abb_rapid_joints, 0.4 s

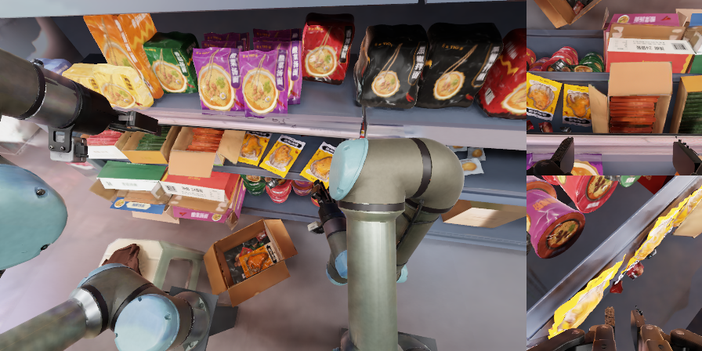R joints 98 -31 140 -275 -81 46, 489 -64 610, 93 28 -23, -3 69 72, 18. L joints 73 -128 113 -105 -82 -14, 372 374 978, 50 1 -86, 0 100 1, 87. Camera 85 11 1308, 51 17 -85, 17 -98 -9
T_ROB_R: MoveAbsJ [97.6,-31.4,139.8,-275.1,-81.5,46.3], vmax, fine, tool0;
T_ROB_R: g_MoveTo 17.8;
T_ROB_L: MoveAbsJ [73.0,-127.6,112.7,-104.7,-81.5,-14.1], vmax, fine, tool0;
T_ROB_L: g_MoveTo 87.0;

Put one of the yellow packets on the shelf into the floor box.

T_ROB_R: MoveAbsJ [109.2,-17.1,130.7,-291.3,-102.6,80.8], vmax, fine, tool0;
T_ROB_R: g_MoveTo 17.7;
